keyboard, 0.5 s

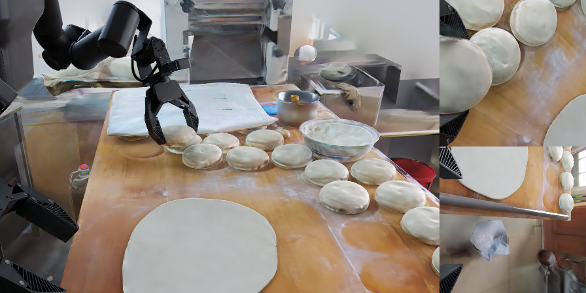R -157 325 389, 71 70 13, 18 0 -98, 108. L -104 441 1040, 31 89 -34, -74 0 -67, 96. Camera 487, 0 40 92, 100 0 0

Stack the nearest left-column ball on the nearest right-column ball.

R> x1 L> d58 f6 s22 x4
